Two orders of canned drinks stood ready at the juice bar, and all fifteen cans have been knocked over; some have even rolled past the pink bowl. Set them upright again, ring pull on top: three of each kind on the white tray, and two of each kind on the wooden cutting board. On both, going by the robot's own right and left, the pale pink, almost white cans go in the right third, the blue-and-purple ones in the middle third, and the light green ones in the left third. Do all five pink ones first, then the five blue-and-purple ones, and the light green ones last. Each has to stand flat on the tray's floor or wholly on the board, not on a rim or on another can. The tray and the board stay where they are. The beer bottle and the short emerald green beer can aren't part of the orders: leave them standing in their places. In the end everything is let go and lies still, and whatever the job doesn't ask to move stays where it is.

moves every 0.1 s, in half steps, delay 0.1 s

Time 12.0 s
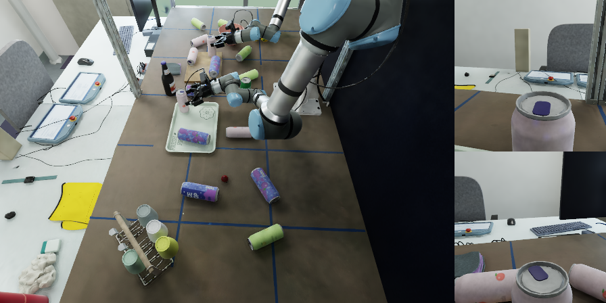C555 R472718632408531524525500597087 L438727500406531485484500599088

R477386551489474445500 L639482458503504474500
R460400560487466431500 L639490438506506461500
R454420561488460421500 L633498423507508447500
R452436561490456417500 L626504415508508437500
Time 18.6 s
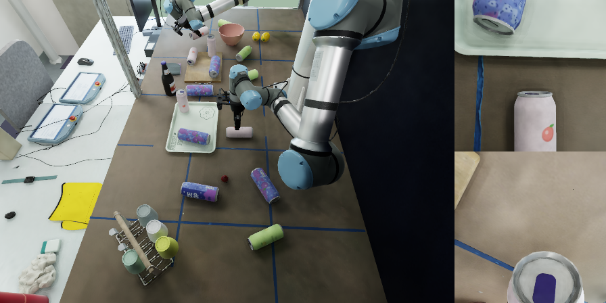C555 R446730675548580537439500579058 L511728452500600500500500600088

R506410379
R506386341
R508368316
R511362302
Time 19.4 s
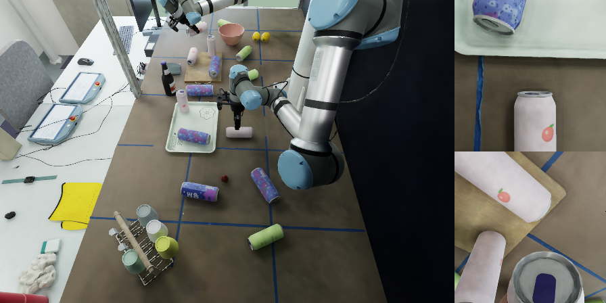C555 R447704639548580537439500580058 L511728452500600500500500600088

R513414264487508515490
R513434264479514528490
R513450266473520537490
R512468270469526549490
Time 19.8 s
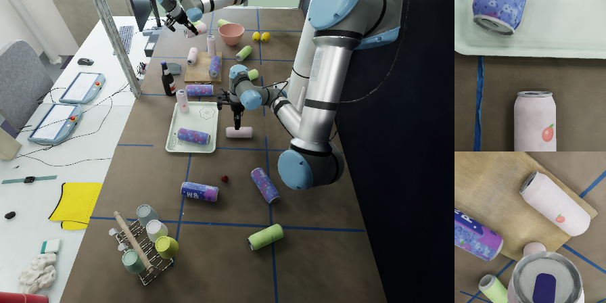C555 R448693612544584532442500582058 L511728452500600500500500600088

R510480274463530556490
R511492282462532564490
R512502290460534568490
R512508294463536574490
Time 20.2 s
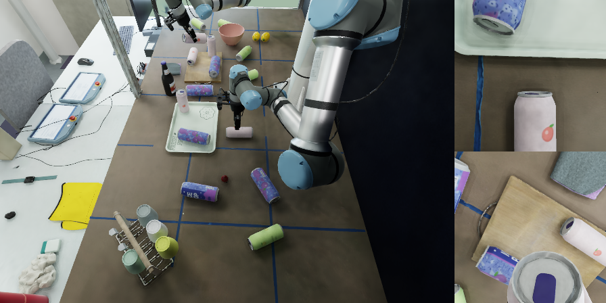C555 R449691586526595516452498588058 L511728452500600500500500600088

R512514298463538578490
R511520302466540582490
R509524302468540584490
R509532304470540585490
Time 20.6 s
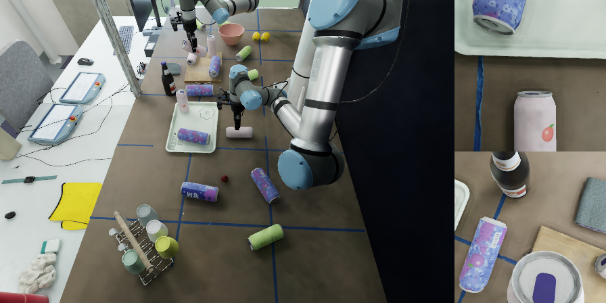C555 R449693562494600501466497594058 L511728452500600500500500600088

R509536306474538585490
R509546306478538585490
R509554308482536584490
R511566306486534580490
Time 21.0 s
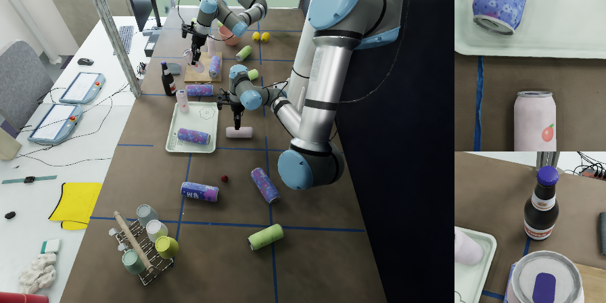C555 R449698540459591495483497598058 L511728452500600500500500600088

R513574304489532577490
R515586306493528567490
R515598308494526561490
R516608338496520545490
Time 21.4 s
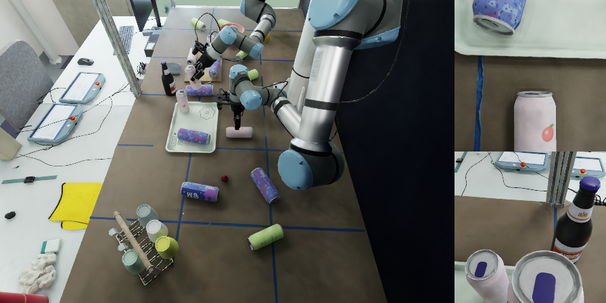C555 R449707517432573500497498600058 L511728452500600500500500600088

R515616370497514532490
R514606412498508520490
R511594445499504512490
R509574467499502506490
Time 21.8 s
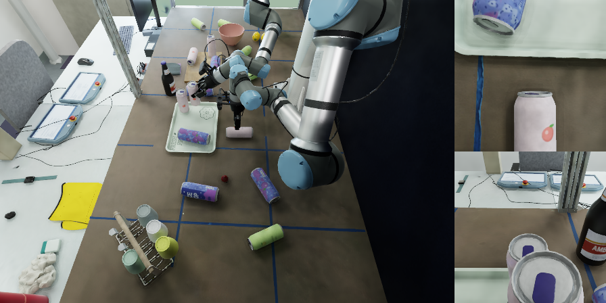C555 R450721501422562504505499600058 L511728452500600500500500600088

R508556481
R507536487
R505522489
R505512491
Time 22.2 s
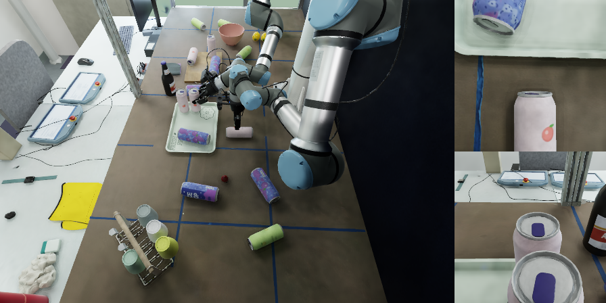C555 R451728499420560505505499600058 L511728452500600500500500600088

R505506491
R505502491
R505500491
R505500493
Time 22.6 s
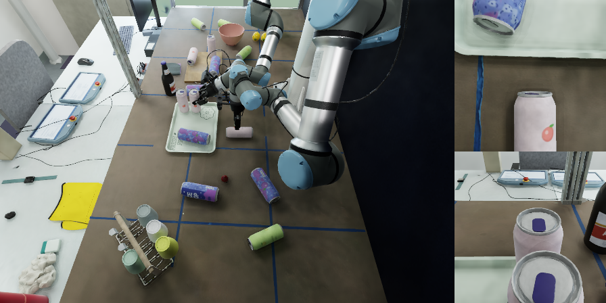C555 R451729499420560505506500600058 L511728452500600500500500600088

R503498494
R502498498
hold
hold
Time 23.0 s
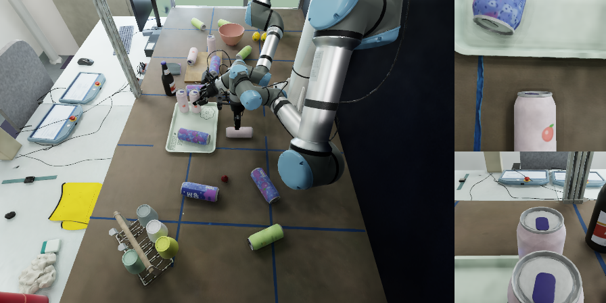C555 R451729498420560504505500600058 L511728452500600500500500600088

hold
R500500500500500500530 L500492498500500496500
R500500502500500500530 L500482498499500492500
R500502502502500500530 L500472498500500480500
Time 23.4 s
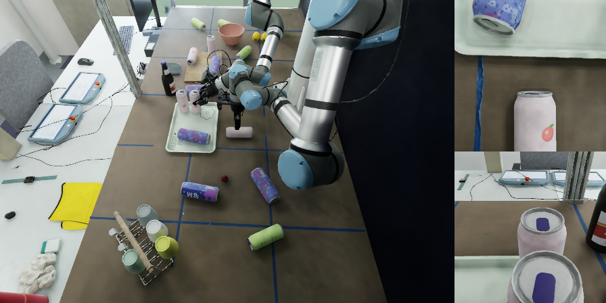C555 R451729498420560504505500600058 L511728452501600500500500600088

R500502502502500500530 L500464500499500470500
R506484501502500500524 L502466500500500464500
R514466501500500500507 L502470498500500462500
R526422503 L504488500500498462500
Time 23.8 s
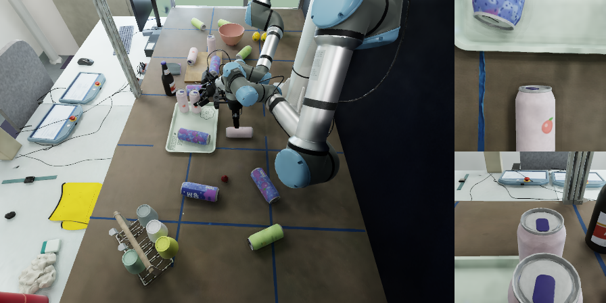C555 R451728498420560504505500600088 L512724452511599500501500600088

R539386506 L504504500500498462500
R534360523500508498500 L504518500499498468500
R526348538500516496500 L502528500500500476500
R508368578499530494500 L502530500500500484500
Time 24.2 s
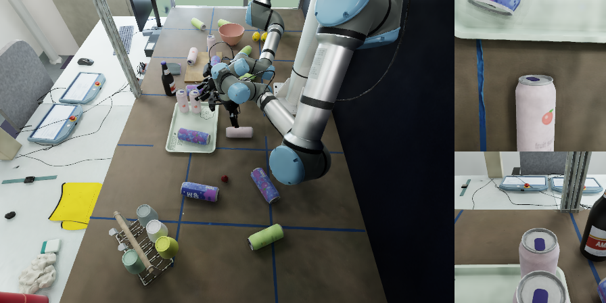C555 R455716498420560505506500600088 L512724452526597500500500600088

R489390616499540492500 L502528500501500492500
R475420653499554490500 L500520500
R467444676497566490500 L500514500
R464466688495576488500 L500508500
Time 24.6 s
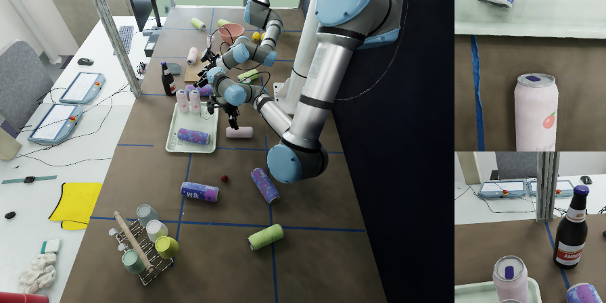C555 R455702510424563517521500598088 L512727452531595500500500600088

R463478695495584488500 L502506500
R465488694493590487500 L502504500
R464492690491594487500
R466496688489596489500
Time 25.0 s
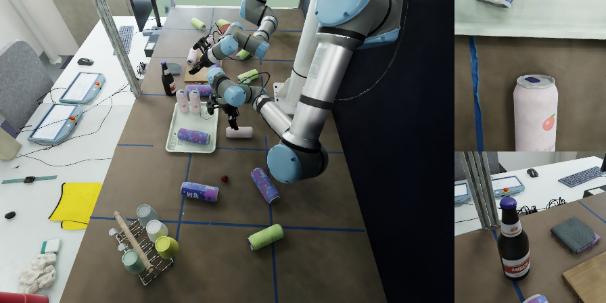C555 R450700533437567539552500586088 L512727452531595500500500600088

R466502686489598489500
R468508686487598491500
R468514684487598491500
R466524686485596493500
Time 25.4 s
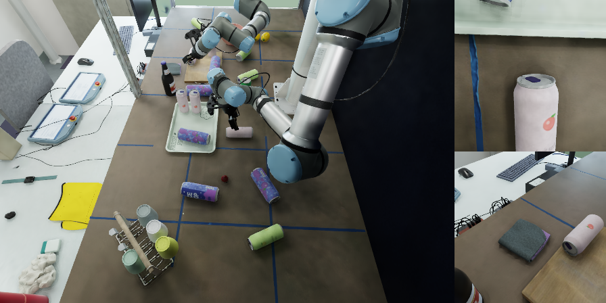C555 R446700555460572556581500559088 L512728452531595500500500600088

R466532686485594495500
R464548688486588497500
R464564690486582497500
R466580686488570499500
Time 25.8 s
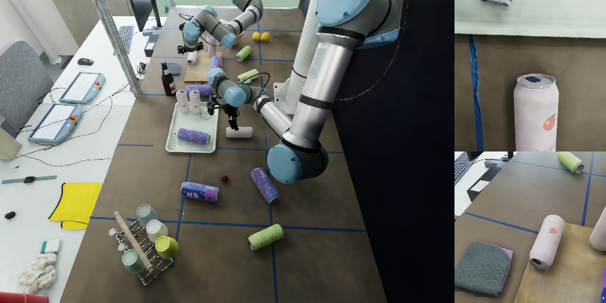C555 R442704577485577563597500524088 L512728452531595500500500600088

R465590680490560499500
R473590655492544499500
R479590633496530500500
R485574596498518500500
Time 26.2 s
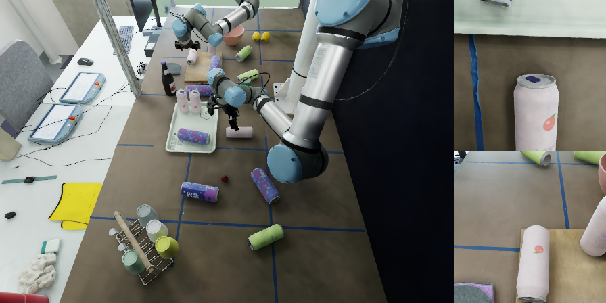C555 R439714598501579561600500498088 L512728452531595500500500600088

R491562569498510500500
R494542543
R497526526
R498514516
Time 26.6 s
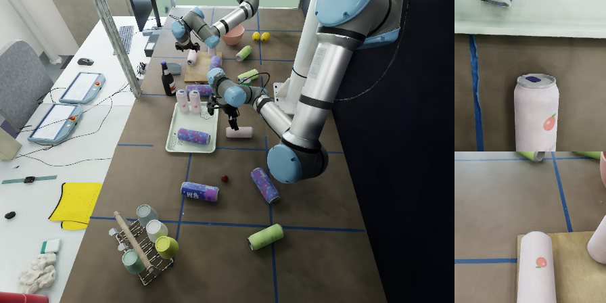C555 R438722607505580560600500493088 L512728452531595500500500600088

R499508510
R499504508
R499502506
R499500506
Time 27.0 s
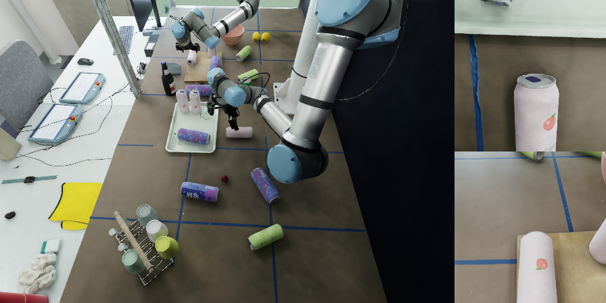C555 R438723608505580560600500492088 L512728452531595500500500600088

R498500504
hold
hold
hold
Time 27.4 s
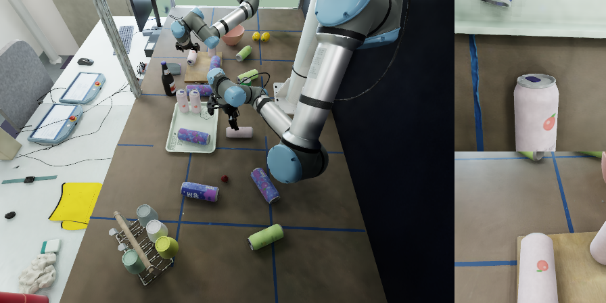C555 R437723608505580560600500492088 L512728452531595500500500600088

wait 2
R499522510 L502522500
R500542522 L504544498
R502574538 L506574497
R503598552 L510600497
R507600550 L510600497
R508592543 L508592497
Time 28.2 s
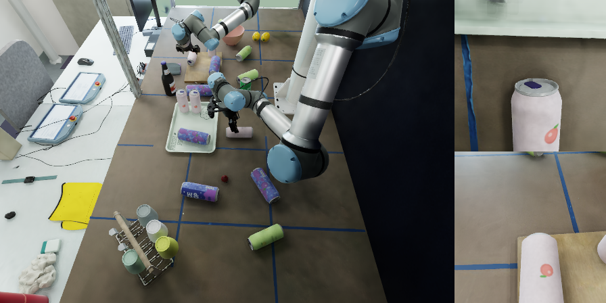C555 R437730613505580560600500492088 L512735452531595501500499600088

R507574533 L508572497
R507556525 L506556497
R506538516502500500460 L504538500498500498460
R505526508502500500460 L504524500498500498460
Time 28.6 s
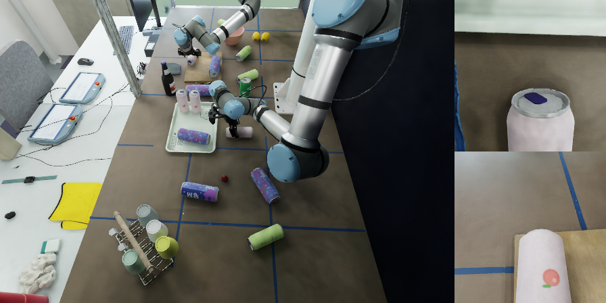C555 R437739618505580560600500492088 L513744452531595500500500600088

R504516502500500500460 L504514500498500498460
R504510500 L502508500
R504506496500500500460 L502506500500500500460
R504504498500500500460 L502504500500500500460
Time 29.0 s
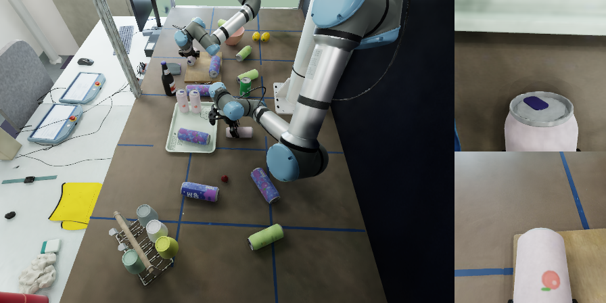C555 R437741619505580560600500491058 L513746452531595500500500600061

R504482498500500500460 L502482500500500500460
R504460498500498500460 L502458500500500500460
R504432498 L502430498500500500460
R500408496 L500408500
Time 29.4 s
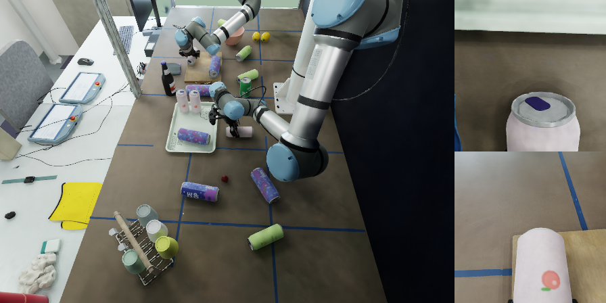C555 R438740618505580560600500491058 L514745452531595500500500600058

R498410500 L500412498
R498422502 L500424498
R498446502 L500446498
R498464502 L500466498
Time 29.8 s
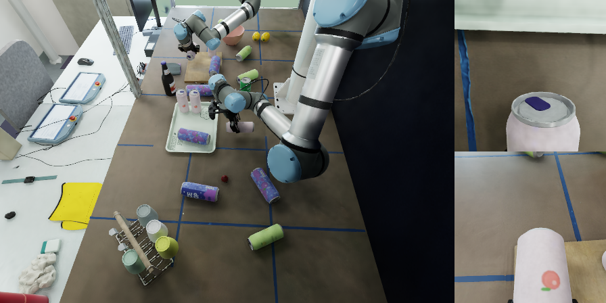C555 R438730618505580560600500492058 L514735452531595500500500600058

R498480502 L500480500
R498488500 L500490500
R496492500 L500494500
R496494500 L500496500
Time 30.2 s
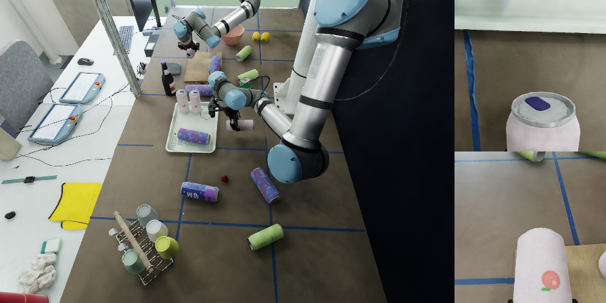C555 R438727618505580560600500492058 L514732452531595500500500600058

R496494500
R498496500
hold
hold
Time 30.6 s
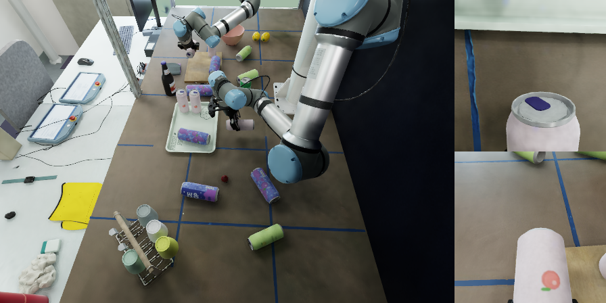C555 R438727618505580560600500492058 L514731452531595500500500600058

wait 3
R505494506496494498490 L489498511
R509486513492486499490 L478494522500500504490
R514480523476456496490 L456486546500502516490
R519474530459428496490 L436478567499504530490
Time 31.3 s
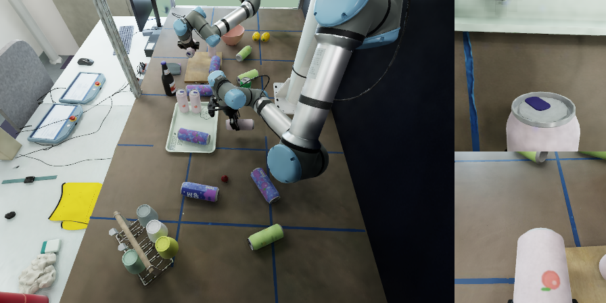C555 R438726618503581559600500495058 L513731453531595500500500600058

R521472532445400489490 L421472580501508548490
R523470530436380482490 L414468591502510564490
R525468526433366470490 L413466595504514578490
R524468524432358462490 L413466593507514588490
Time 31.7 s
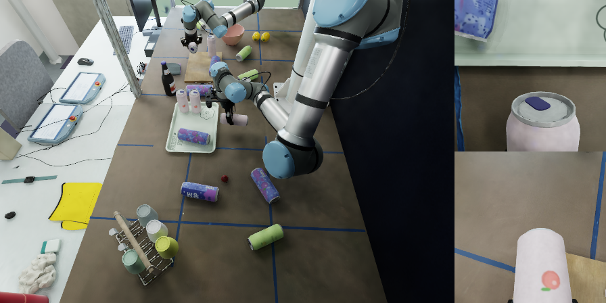C555 R440723622489591539595498531058 L504729461514599499503500600058

R526470522437354450490 L415464593509514594490
R526470522442352441490 L418464588512514597490
R526472522454356436490 L420464586512514599490
R524474524461360431490 L424462584514516599490
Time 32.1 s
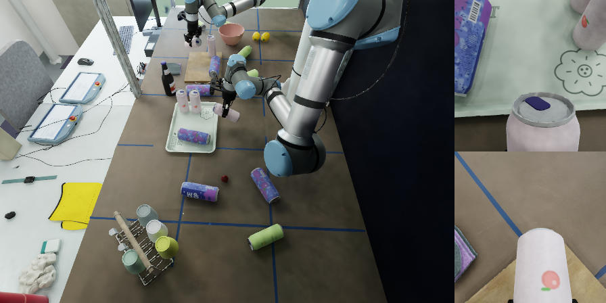C555 R443720625495600508561497579058 L493725472476597502510500600058

R522474524473360426490 L424460584516516599490
R522472522480358422490 L426460584518516599490
R523470526494354416490 L426460584518514597490
R525468528503346409490 L426460584519514595490
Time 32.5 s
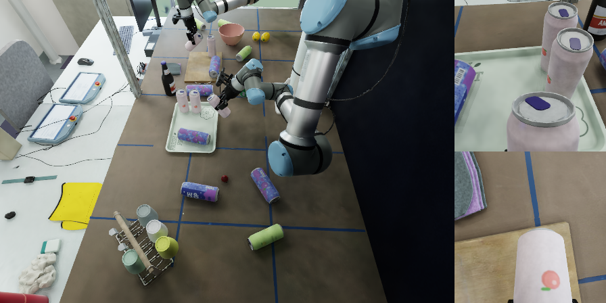C555 R445718628518598501514496599058 L483721482439579511517500599058

R527474531519340406490 L426466584519512587490
R530478535531334405490 L426470586518512579490
R531496529543332407490 L437496571516510565490
R528508523554336412490 L448520559513508551490
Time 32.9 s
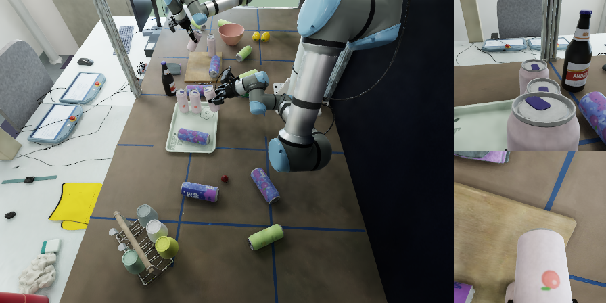C555 R446716631539590521462494592058 L474718492416550520523499597058

R520520516553356428490 L466542540510504537490
R511532509549382445490 L478558524507502525490
R504544502535420466490 L489558513504502516490
R502554498524450480490 L495556507503502508490
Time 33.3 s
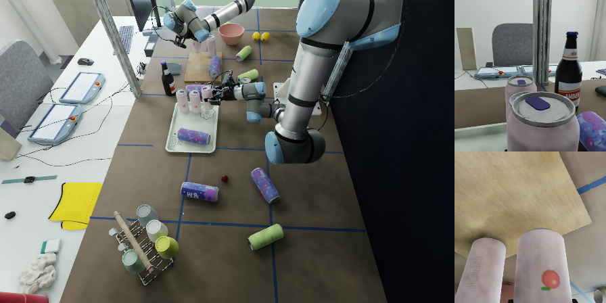C555 R449718634537568563414498552058 L469722498409534524526499597058

R502552496513472489490 L498544504
R502548496508486495490 L500536504
R504534496504492498490 L500524502
R504524498 L500514502
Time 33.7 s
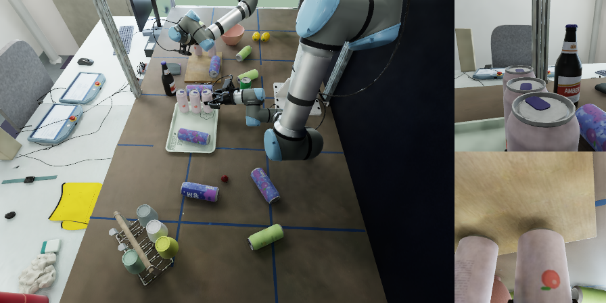C555 R448723634530561574407500537058 L468728498408531525526499596058

R504514498 L502506502
R504510498
R504508498
R504506498
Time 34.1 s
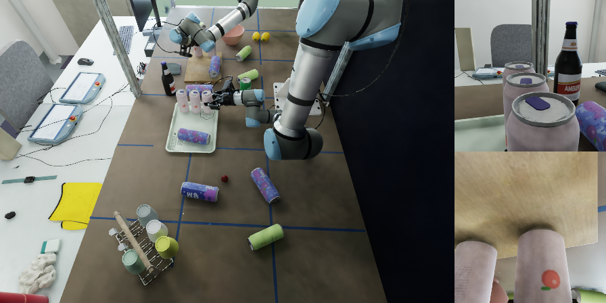C555 R448725634529560574407500536058 L468729498408531525526499596058

R504506500
R504504500
hold
hold
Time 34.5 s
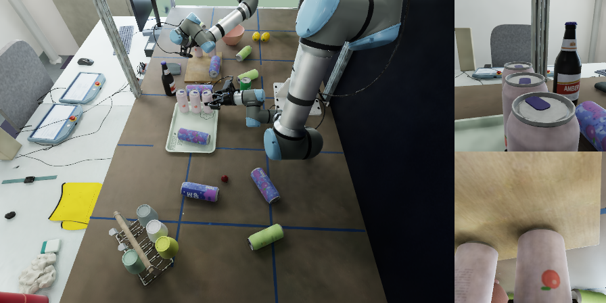C555 R449726634529560574407500536058 L468729499408531526527499596058

hold
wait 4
R498498500500500500530 L498500500500500500530
R498498500500500500530 L498500500500500500530
R498498500500500500530 L498500500500500500530
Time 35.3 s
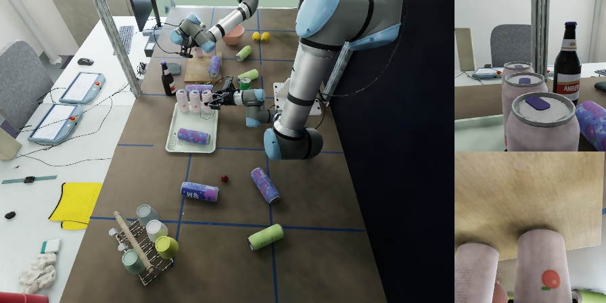C555 R449726634529560575407500536058 L468729499408531525526499596058

R498498500500500500530 L498500500500500500530
R493488487500500500524 L518494494500500500529
R489478473500500500507 L535488491500500500513
R481456446 L566476475
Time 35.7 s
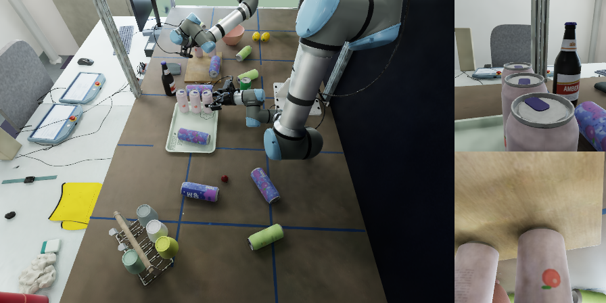C555 R449726634529560575407500536088 L469728499408531526527499596088

R476438420 L593466461
R492436402494498503500 L580458432497498492500
R511438390488494503500 L559452408494498484500
R547454383475486509500 L522454375491498469500
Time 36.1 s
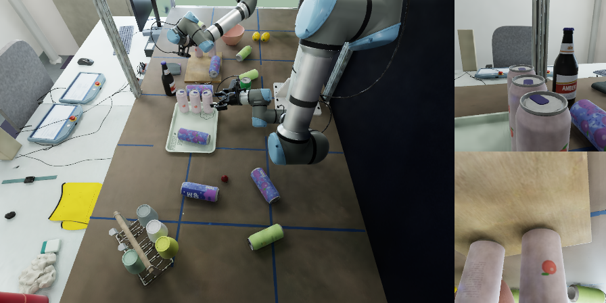C555 R447720626528561574407500535088 L477725494409532525526499596088

R576470374465478511500 L489458350485500453500
R600486372453472513500 L466470333482500437500
R616494372445468513500 L455480324479500428500
R624498369441466514500 L450490316478498422500
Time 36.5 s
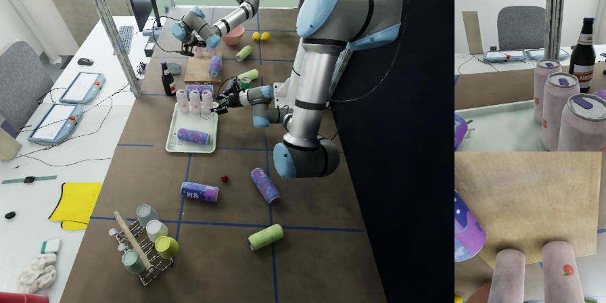C555 R453715611520571568404500528088 L477720478416548523527500596088

R628500369439464512500 L450496314478498420500
R621504378447468509500 L450500320481498430500
R613506386456474506500 L451502328484498437500
R590522413468482503500 L454516362490498455500
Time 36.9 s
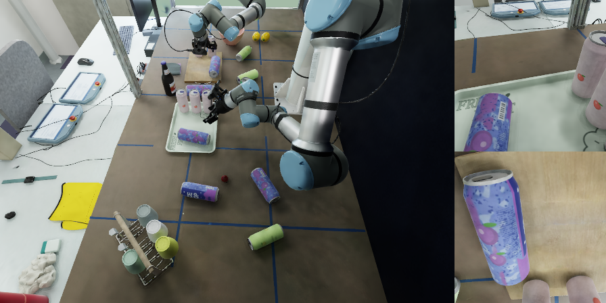C555 R467715596507586551401500514088 L470720457435574517526500596088

R568538437478488502500 L457530392493498469500
R544544461488492501500 L465540429494498480500
R528546479494496501500 L472542459497500490500
R517534488 L480532480
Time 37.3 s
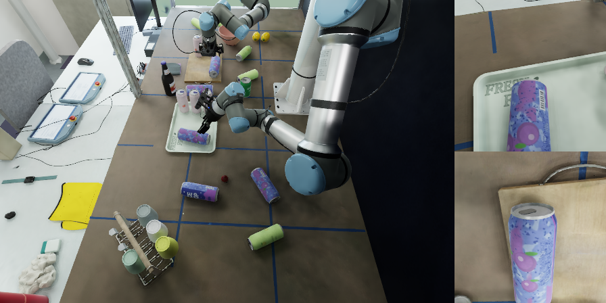C555 R476718587503591542400500508088 L465723443447584514526500597088

R510524495 L487522491
R506516497 L493512495
R504510500 L496506496
R504506500 L498504498
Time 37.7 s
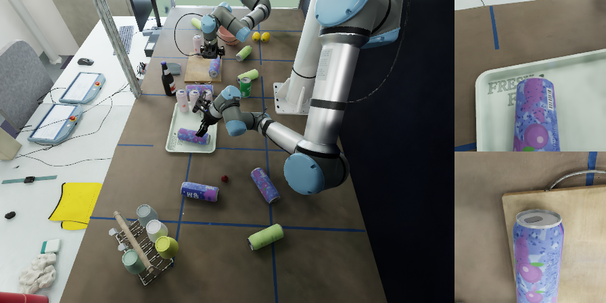C555 R477721586503591541400500507088 L463725441449585514526500597088

R504506500
R504504500
R502504500
hold
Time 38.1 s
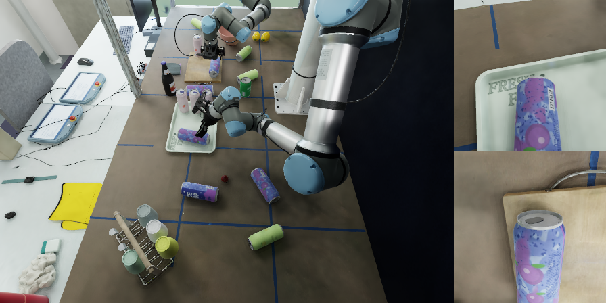C555 R478722586503591541400500507088 L462726441449585514526500597088

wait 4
R500520502 L490520503
R500542504 L480540506
R501572506 L467572509
R501596508 L457596512
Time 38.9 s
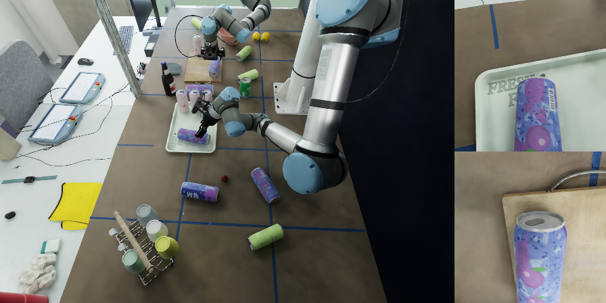C555 R478724586503591541400500507088 L461728441449585514526500597088

R501596508 L459596512
R501588508 L463588512
R501570506 L471570509
R500554504 L478554506
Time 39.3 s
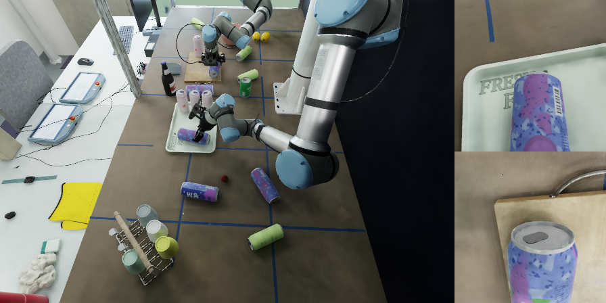C555 R478735587503591541400500507088 L457738443449585514526500597088

R500534502500500500460 L486536503500500498460
R500522502500500500460 L492522503500500498460
R500512502500500500460 L496514502500500498460
R500506500 L500508502
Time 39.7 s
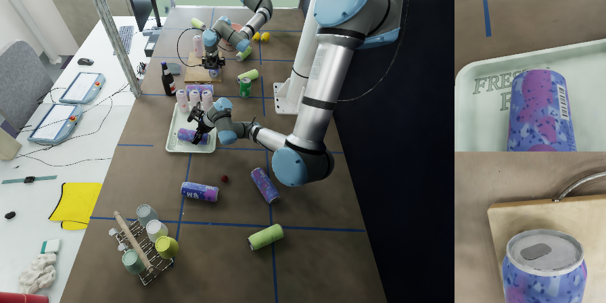C555 R478740588503591541400500507080 L454743443449585514526500597083

R500502500500500500460 L500504500500500500460
R500502500500500500460 L500502500500500500460
R500478500500500500460 L500480500500500500460
R500456500500500500460 L500458500500500500460
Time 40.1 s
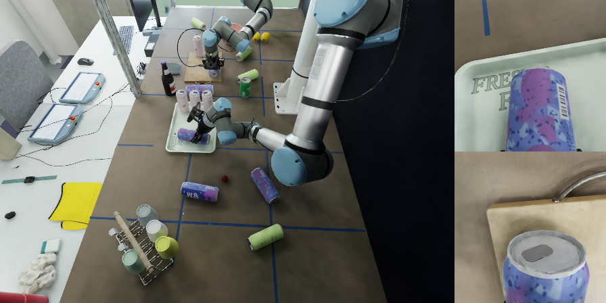C555 R478740588503591541400500507066 L454744443449585514526500597066

R502428500 L500430500
R498406500 L498406498
R496408500 L500410498
R496420498 L500422498
